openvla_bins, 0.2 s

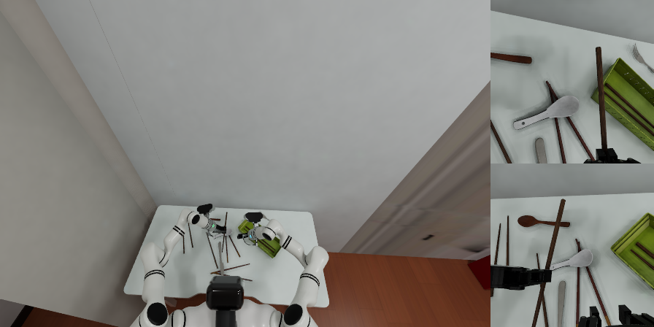R -20 428 1152, -41 41 82, 91 11 41, 28. L -126 410 1188, 40 49 77, 92 -24 -32, 5. Camera 1306, 0 -70 -72

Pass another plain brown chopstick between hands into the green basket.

119 125 120 124 131 142 116 137 122 123 128 133 122 0
